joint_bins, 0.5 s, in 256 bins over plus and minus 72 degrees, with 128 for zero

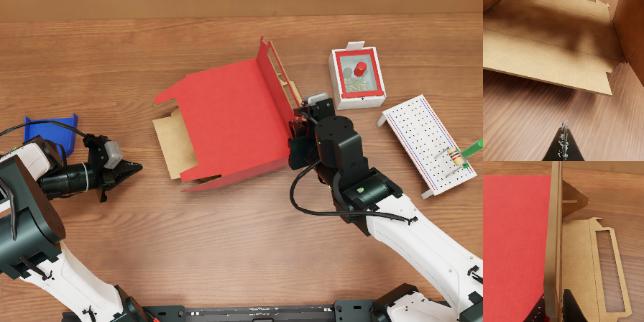R joints 27 77 41 3 3 10, 360 -79 173, 77 32 -55, 31 -94 -12, 2. L joints 29 117 62 -54 62 101, 317 255 70, 29 -85 -44, -90 -40 16, 0. Camera 29 36 910, 33 -1 -94, -3 -100 0

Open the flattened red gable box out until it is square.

127 128 129 128 126 127 0 128 126 125 129 126 126 0
